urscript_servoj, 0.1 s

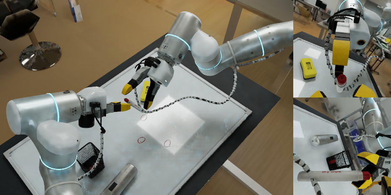R joints -82 56 -30 100 -27 44 -76, 772 33 190, -15 88 -44, 31 47 83, 120. L joints 65 63 17 83 44 15 -23, 777 66 212, -18 -89 -41, -93 2 37, 36. Camera 322 443 1018, 42 -44 -79, -73 -68 0
servoj([-1.4239, 0.9705, -0.5270, 1.7514, -0.4666, 0.7633, -1.3305]) # right
rq_move(27) # right
servoj([1.1310, 1.0931, 0.2907, 1.4573, 0.7754, 0.2623, -0.3975]) # left
rq_move(186) # left

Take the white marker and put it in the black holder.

rq_move(39) # right
servoj([1.1276, 1.0891, 0.2967, 1.4620, 0.7785, 0.2689, -0.4009]) # left
rq_move(187) # left
